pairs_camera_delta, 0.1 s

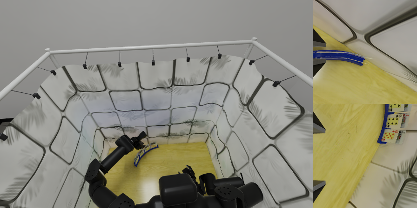R 222 538 1100, -28 -14 95, 82 -56 15, 75. L -122 374 1221, 39 35 85, 57 63 -53, 20. Camera 1297, -3 -70 -72

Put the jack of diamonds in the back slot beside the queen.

R: rotation rx=+0.0 ry=-0.1 rz=+0.0 grip=-1 | L: position x=-27 y=+7 z=-24 rotation rx=+0.2 ry=+0.1 rz=-0.1 grip=+1
